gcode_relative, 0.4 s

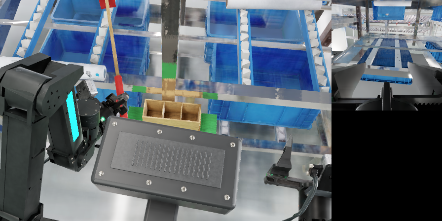R 247 -257 185, 100 -1 -7, 1 100 -4, 86. L 385 171 -45, 86 -21 -47, -25 62 -74, 20. Camera 6 -24 767, 41 8 -91, 19 -98 0

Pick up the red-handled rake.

T2 G91 G1 X2.6 Y-1.8 Z-1.5 A0.5 B-0.1 C-0.3 S44.3
